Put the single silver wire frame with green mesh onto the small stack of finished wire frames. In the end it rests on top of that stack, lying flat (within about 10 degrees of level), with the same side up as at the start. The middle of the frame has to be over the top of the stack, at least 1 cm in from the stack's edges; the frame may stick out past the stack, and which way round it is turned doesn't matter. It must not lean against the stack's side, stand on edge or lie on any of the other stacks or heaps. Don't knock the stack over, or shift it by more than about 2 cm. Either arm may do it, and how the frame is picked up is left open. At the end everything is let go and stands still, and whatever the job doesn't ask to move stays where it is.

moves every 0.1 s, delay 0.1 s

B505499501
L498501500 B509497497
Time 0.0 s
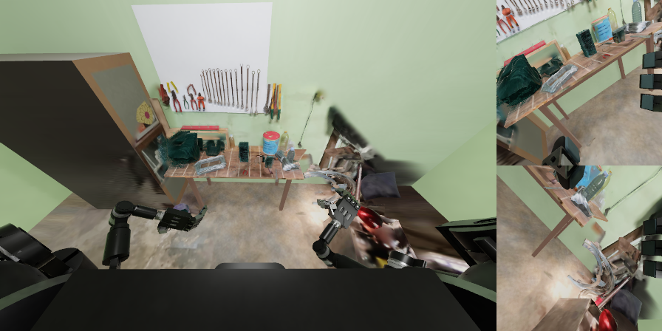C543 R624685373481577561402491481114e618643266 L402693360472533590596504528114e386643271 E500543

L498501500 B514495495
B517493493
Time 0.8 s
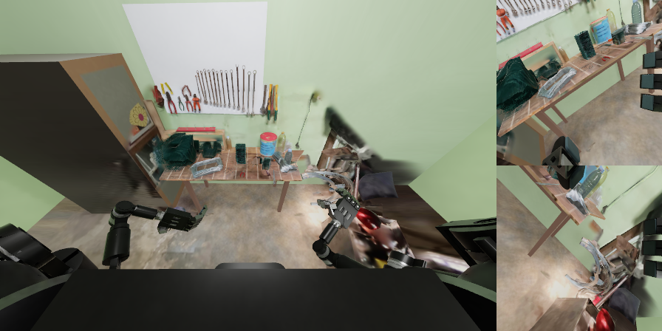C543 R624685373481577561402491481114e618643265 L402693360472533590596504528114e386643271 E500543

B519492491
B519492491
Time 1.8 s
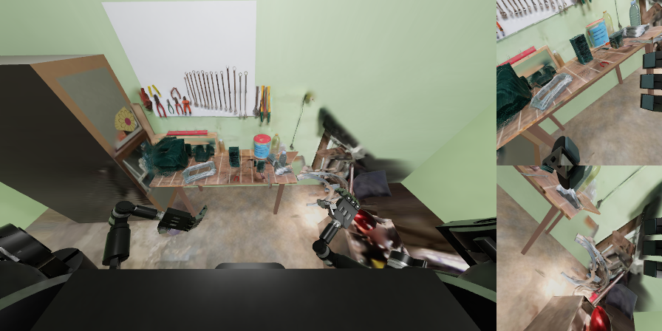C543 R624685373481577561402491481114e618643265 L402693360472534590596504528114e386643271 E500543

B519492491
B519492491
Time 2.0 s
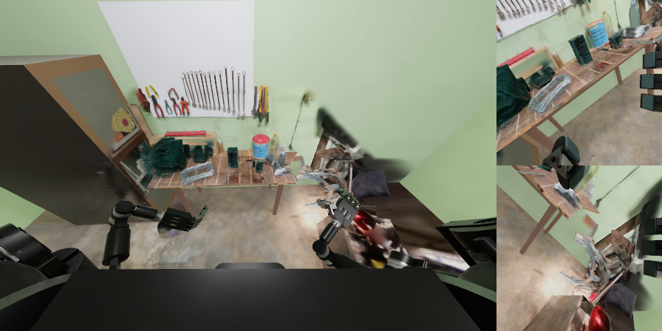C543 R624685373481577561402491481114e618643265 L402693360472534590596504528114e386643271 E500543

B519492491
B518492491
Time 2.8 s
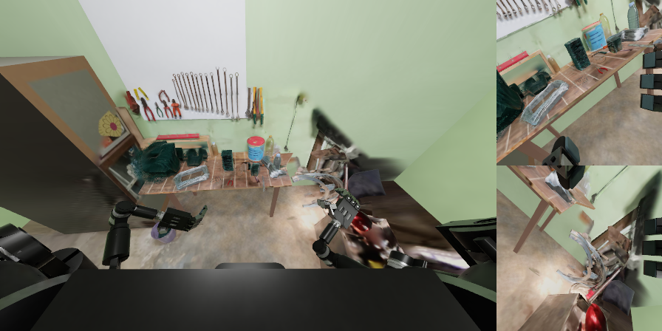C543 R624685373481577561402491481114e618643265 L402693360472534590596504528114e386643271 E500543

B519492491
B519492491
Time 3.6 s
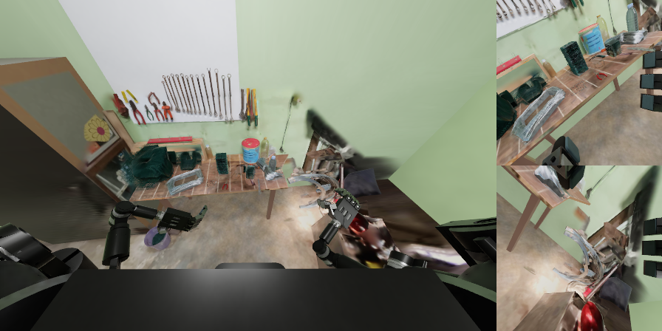C543 R624685373481577561402491481114e618643265 L402693360472534590596504528114e386643271 E500543

B519493491
B519492491
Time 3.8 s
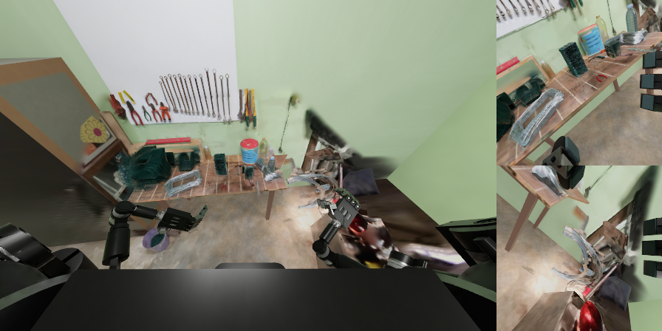C543 R624685373481577561402491481114e618643265 L402693360472534590596504528114e386643271 E500543

B519492492
B518492492
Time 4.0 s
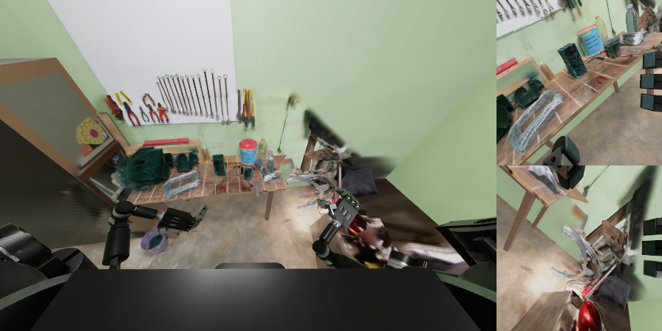C543 R624685373481577561402491481114e618643265 L402693360472534590596504528114e386643271 E500543

B518492491
B518492491
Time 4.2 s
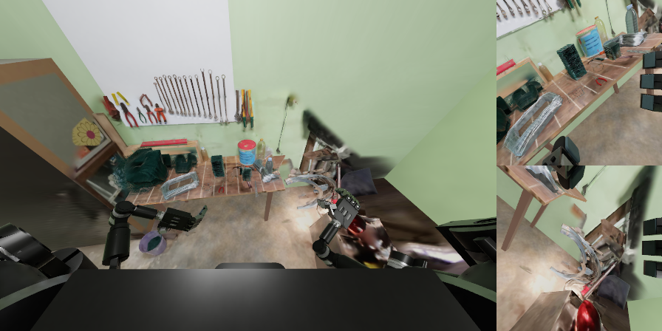C543 R624685373481577561402491481114e618643265 L402693360472534590596504528114e386643271 E500543

B518492491
B519492491
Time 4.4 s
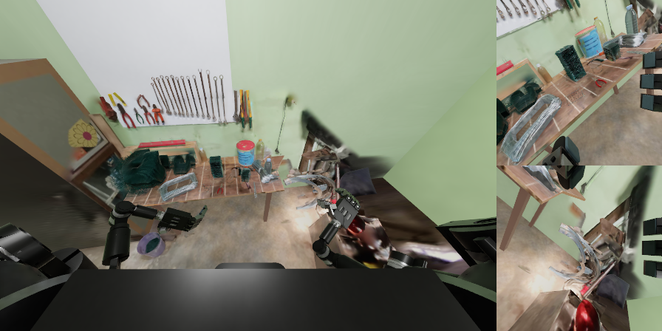C543 R624685373481577561402491481114e618643265 L402693360472534590596504528114e386643271 E500543

B519493491
B519493491
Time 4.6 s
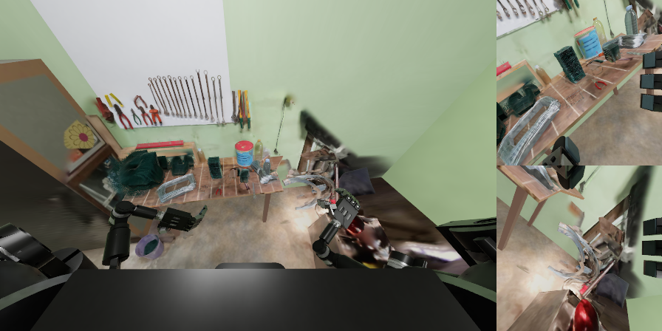C543 R624685373481577561402491481114e618643265 L402693360472534590596504528114e386643271 E500543

B519493491
B518492491
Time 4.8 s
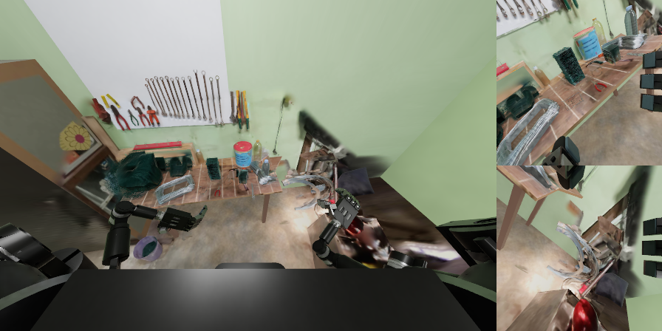C543 R624685373481577561402491481114e618643265 L402693360472534590596504528114e386643271 E500543

B518492491
B518492491
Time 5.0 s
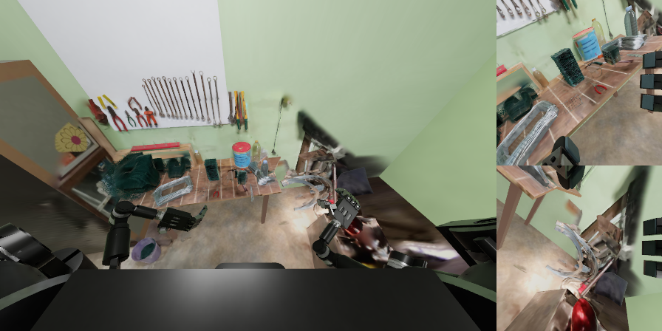C543 R624685373481577561402491481114e618643265 L402693360472534590596504528114e386643271 E500543

B519492491
B519493491
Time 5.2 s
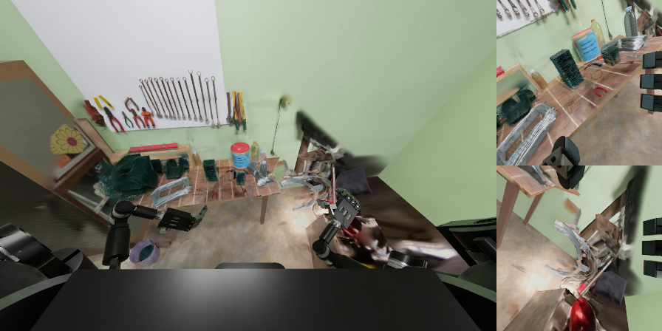C543 R624685373481577561402491481114e618643265 L402693360472534590596504528114e386643271 E500543

B519493491
B519493491
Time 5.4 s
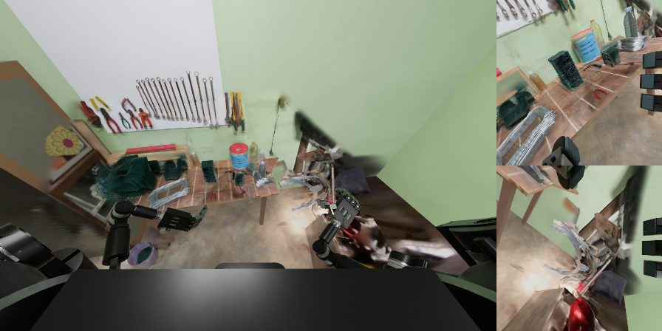C543 R624685373481577561402491481114e618643265 L402693360472534590596504528114e386643271 E500543

B518492491
B518492491
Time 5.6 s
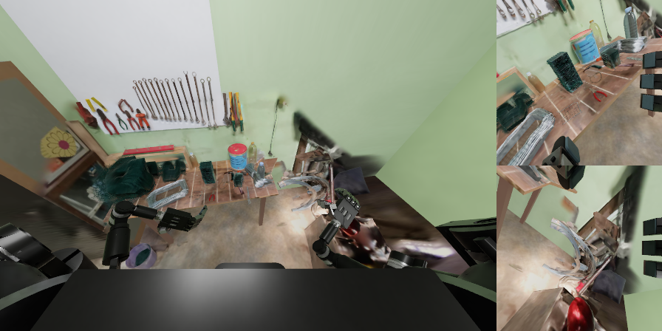C543 R624685373481577561402491481114e618643265 L402693360472534590596504528114e386643271 E500543

B518492492
B519492491
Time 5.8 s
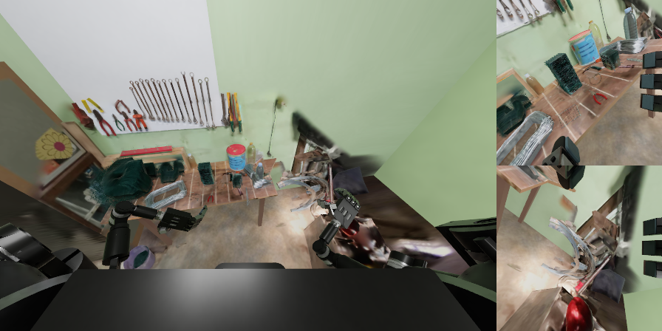C543 R624685373481577561402491481114e618643265 L402693360472534590596504528114e386643271 E500543

B519492491
B519493491
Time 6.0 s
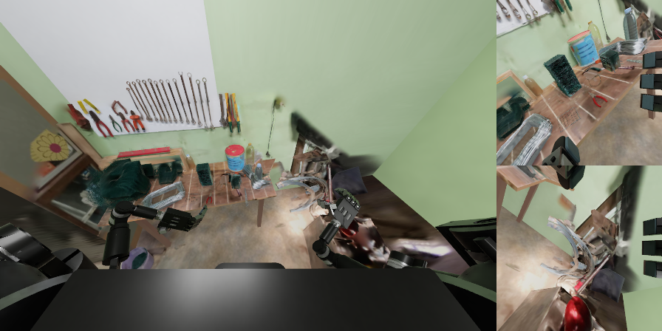C543 R624685373481577561402491481114e618643265 L402693360472534590596504528114e386643271 E500543

B519493491
B519493491
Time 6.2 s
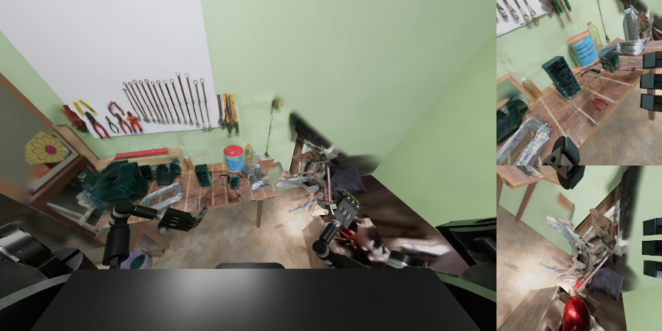C543 R624685373481577561402491481114e618643265 L402693360472534590596504528114e386643271 E500543

B518492491
B518492491
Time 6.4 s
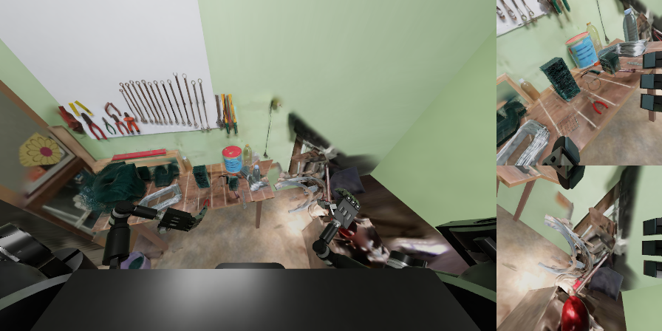C543 R624685373481577561402491481114e618643265 L402693360472534590596504528114e386643271 E500543

B518492491
B519492491
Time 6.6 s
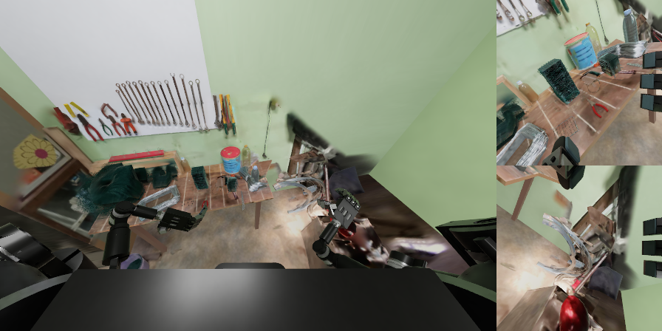C543 R624685373481577561402491481114e618643265 L402693360472534590596504528114e386643271 E500543

B519493491
B519493491
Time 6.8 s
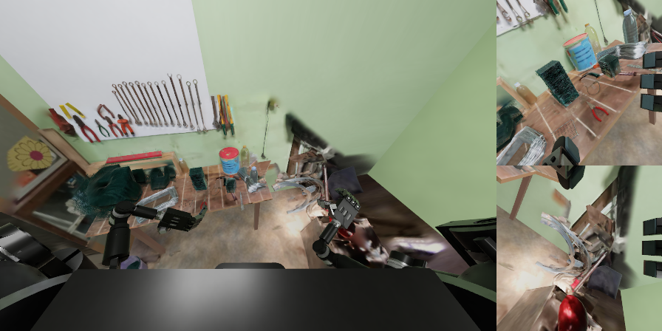C543 R624685373481577561402491481114e618643265 L402693360472534590596504528114e386643271 E500543

B519493491
B519492491
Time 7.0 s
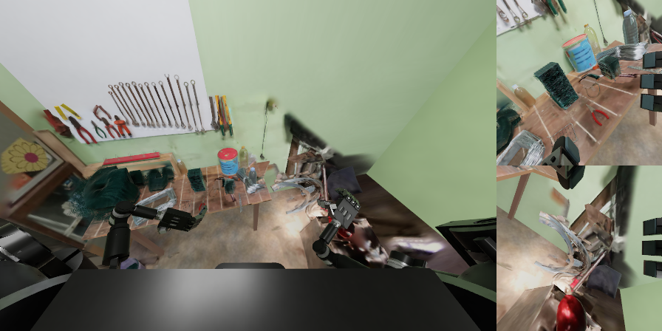C543 R624685373481577561402491481114e618643265 L402693360472534590596504528114e386643271 E500543

B519492491
B519492491
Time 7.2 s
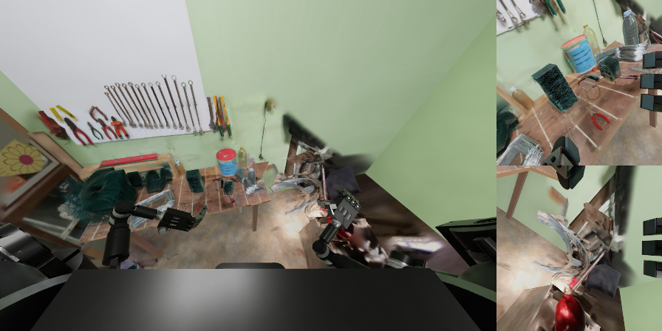C543 R624685373481577561402491481114e618643265 L402693360472534590596504528114e386643271 E500543

B518492491
B518493491
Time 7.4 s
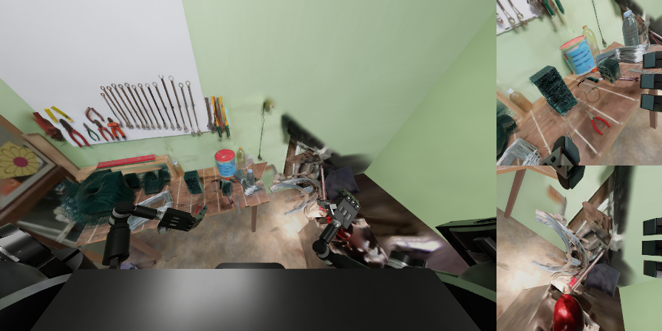C543 R624685373481577561402491481114e618643265 L402693360472534590596504528114e386643271 E500543

B518493491
B519493491
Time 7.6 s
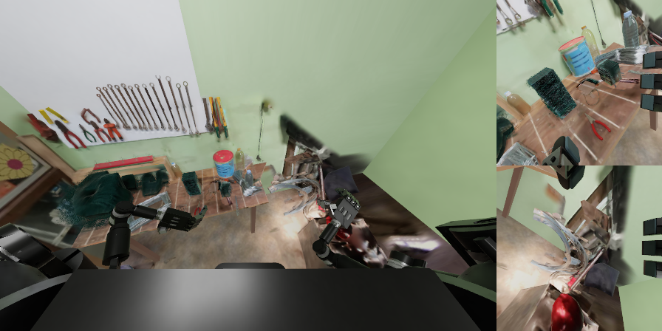C543 R624685373481577561402491481114e618643265 L402693360472534590596504528114e386643271 E500543

B519493492
B519492492
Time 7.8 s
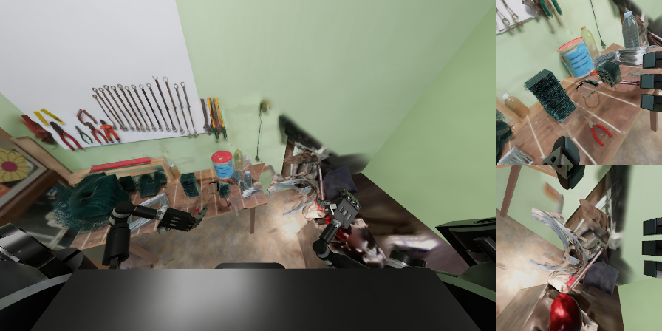C543 R624685373481577561402491481114e618643265 L402693360472534590596504528114e386643271 E500543

B519492491
B519492491
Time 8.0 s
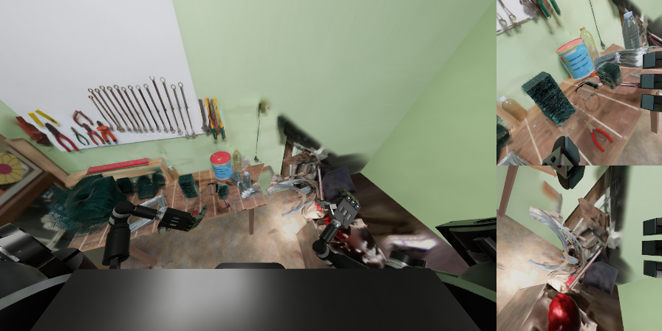C543 R624685373481577561402491481114e618643265 L402693360472534590596504528114e386643271 E500543

B519493491
B518493491
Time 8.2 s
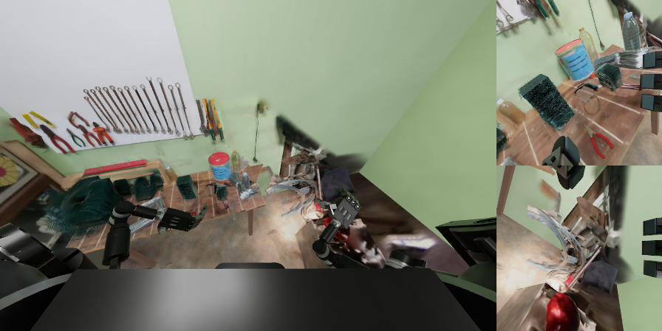C543 R624685373481577561402491481114e618643265 L402693360472534590596504528114e386643271 E500543

B518493491
B518492491
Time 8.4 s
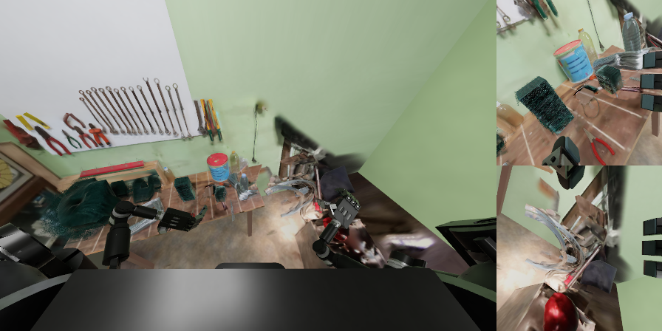C543 R624685373481577561402491481114e618643265 L402693360472534590596504528114e386643271 E500543

B519492491
B519492491
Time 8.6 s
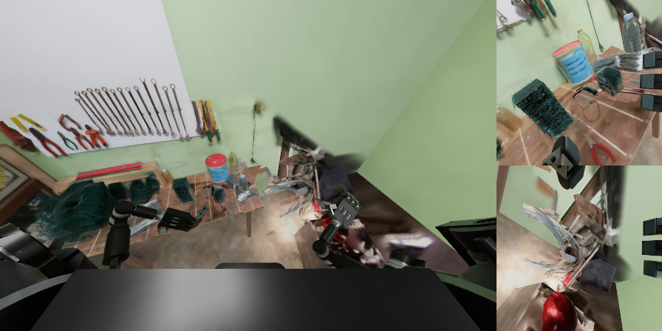C543 R624685373481577561402491481114e618643265 L402693360472534590596504528114e386643271 E500543

B519493491
B519493491
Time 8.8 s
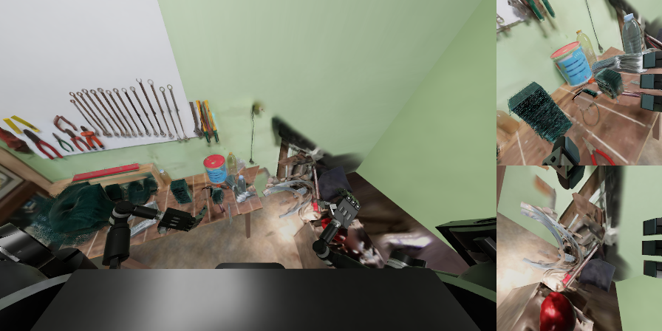C543 R624685373481577561402491481114e618643265 L402693360472534590596504528114e386643271 E500543

B519493491
B519493491
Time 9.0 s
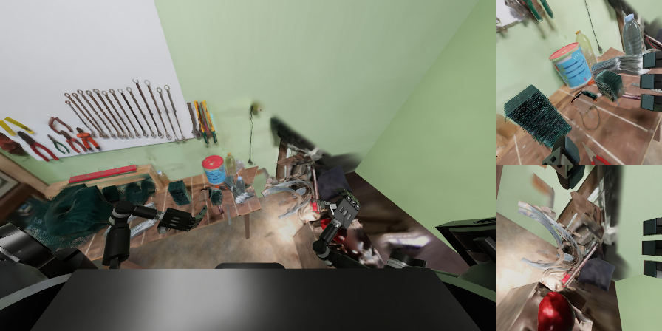C543 R624685373481577561402491481114e618643265 L402693360472534590596504528114e386643271 E500543

B519492491
B519492491
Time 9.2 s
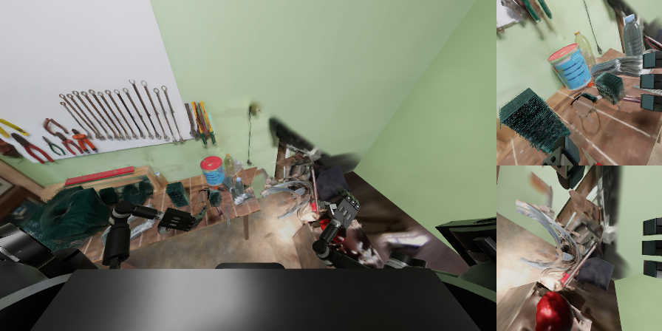C543 R624685373481577561402491481114e618643265 L402693360472534590596504528114e386643271 E500543

B519492491
B519493491
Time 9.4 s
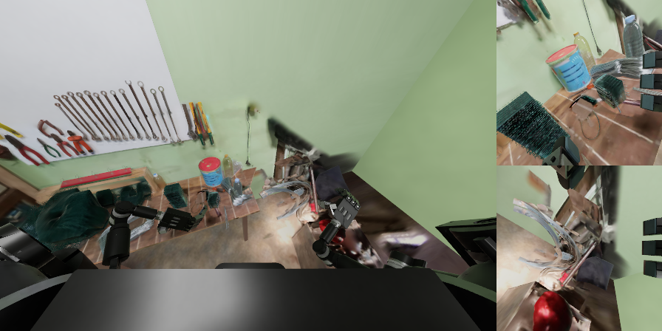C543 R624685373481577561402491481114e618643265 L402693360472534590596504528114e386643271 E500543

B518493491
B518493491
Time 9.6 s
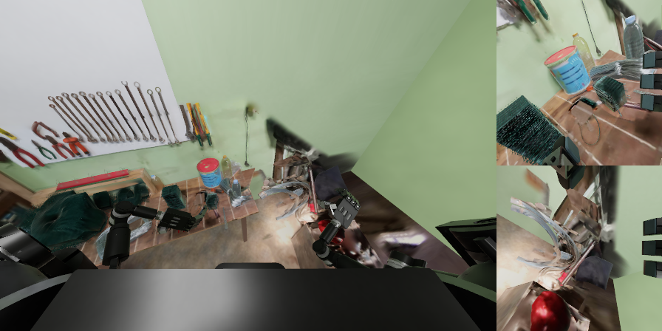C543 R624685373481577561402491481114e618643265 L402693360472534590596504528114e386643271 E500543

B518493492
B519493491
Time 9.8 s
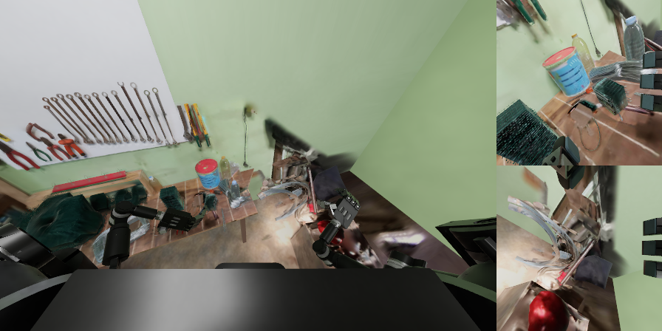C543 R624685373481577561402491481114e618643265 L402693360472534590596504528114e386643271 E500543

B519493491
B514494494
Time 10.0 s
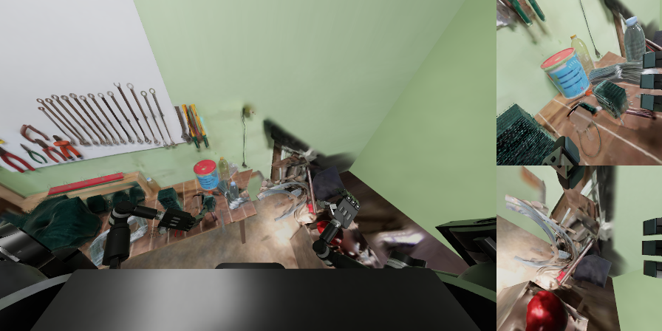C543 R624685373481577561402491481114e618643265 L402693360472534590596504528114e386643271 E500543

B509496496
B505498498
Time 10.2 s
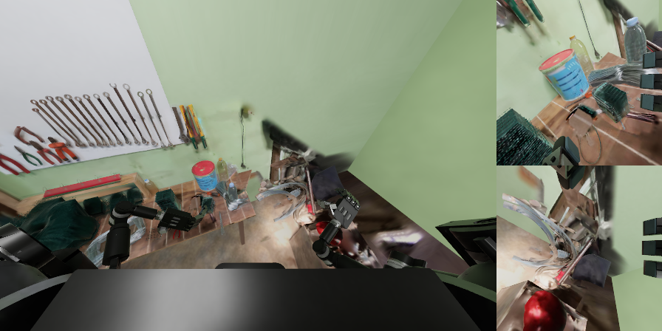C543 R624685373481577561402491481114e618643265 L402693360472534590596504528114e386643270 E500543

hold
hold
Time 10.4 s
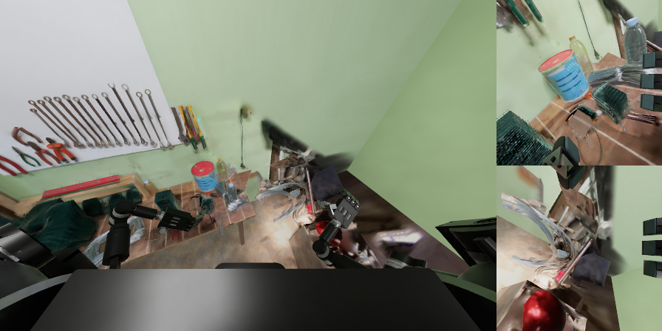C543 R624685373481577561402491481114e618643265 L402693360472534590596504528114e386643271 E500543

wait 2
L498503500500496498500e502501496
L489512499501486491500e506503484
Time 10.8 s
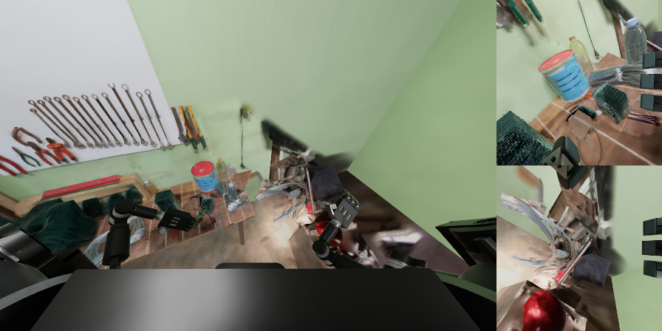C543 R624685373481577561402491481114e618643265 L402693360471533590596504529114e386643270 E500543

L471523494503473485500e511504469
L443536480502460484500e514504455
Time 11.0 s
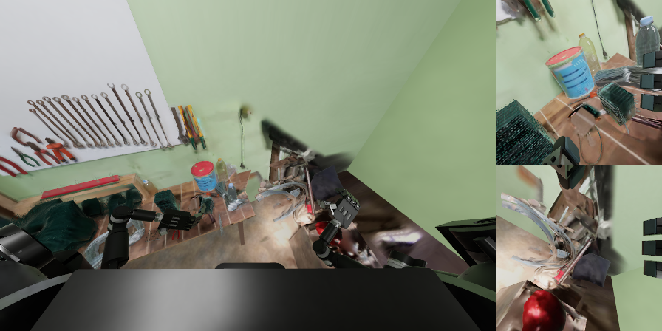C543 R624685373481577561402491481114e618643265 L396698360458535584588492547114e388644263 E500543

L416545460500451487500e516501449
L395549434498447492500e516497448
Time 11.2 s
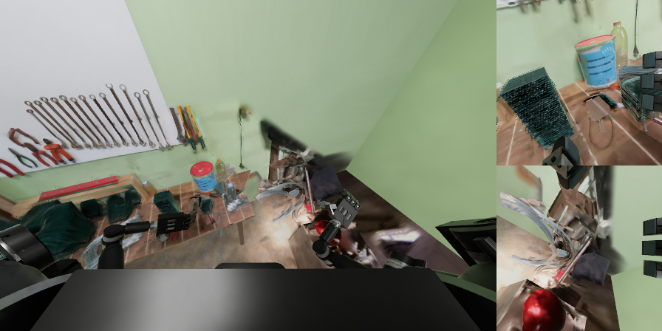C543 R624685373481577561402491481114e618643266 L384704355441539571572485568114e390644256 E500543

L388549410495448496500e514494451
L404539406494457500500e510493461
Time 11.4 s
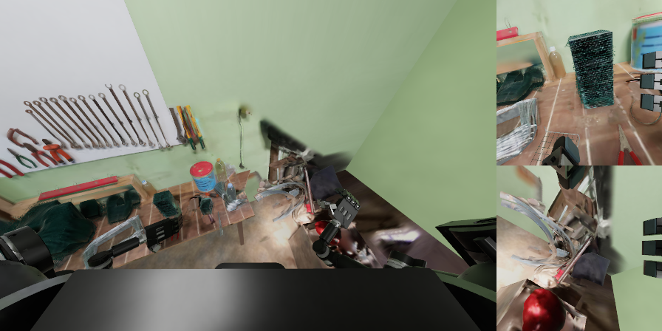C543 R624685373481577561402491481114e618643265 L354717335417544533530485594114e394643243 E500543

L440522432495473501500e507495476
L478508470498489500500e503498490
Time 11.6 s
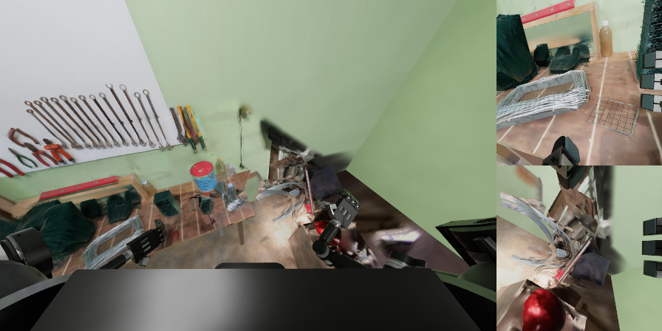C543 R624685373481577561402491481114e618643266 L339723318411545512508490599114e395642238 E500543

L496501495
hold
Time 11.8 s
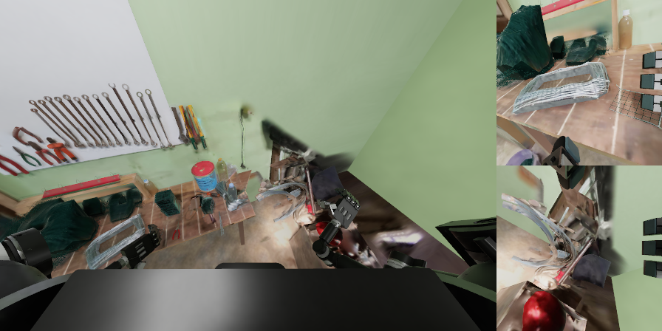C543 R624685373481577561402491481114e618643265 L338723317411545510507490599114e396642237 E500543

hold
hold
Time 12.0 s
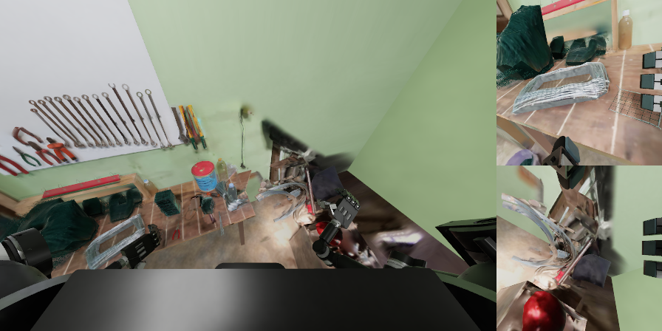C543 R624685373481577561402491481114e618643265 L339723317411545511507490599114e396642237 E500543

hold
L500505511e493502506
L497514533501502499500e478504520
L491519546500503500500e467504531
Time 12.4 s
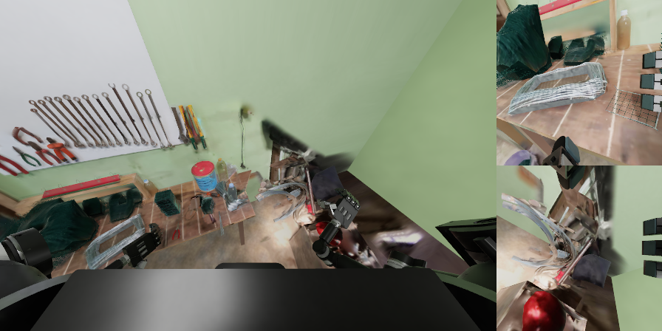C543 R624685373481577561402491481114e618643265 L339726323412546512508489599114e392642240 E500543

L490515538e472502527
L494505516e488501512
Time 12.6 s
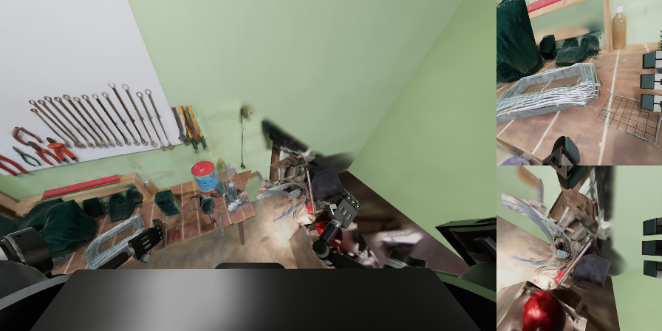C543 R624685373481577561402491481114e618643265 L337729330412545513509489599114e387643245 E500543

L499501503
hold
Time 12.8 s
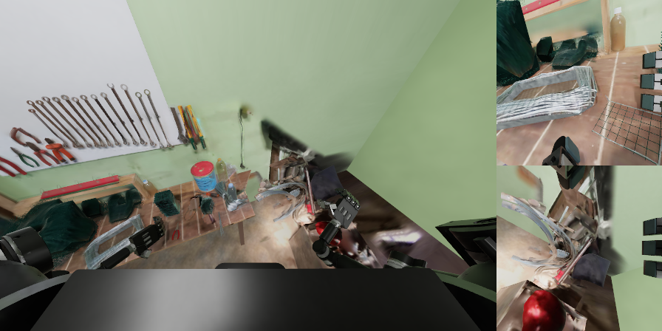C543 R624685373481577561402491481114e618643266 L336729333412545513509489599114e385643247 E500543

hold
hold
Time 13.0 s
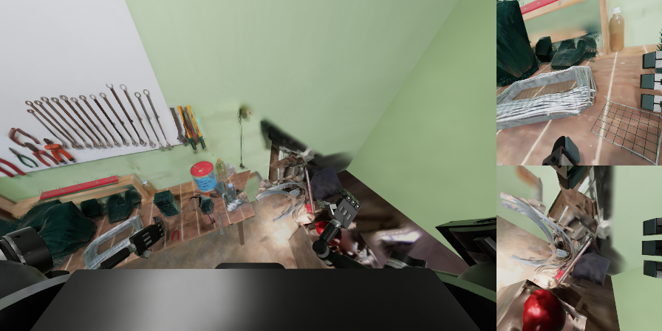C543 R624685373481577561402491481114e618643265 L336729333412545513509489599114e385643247 E500543

hold
L500501501500500500477
L500502501500500500477
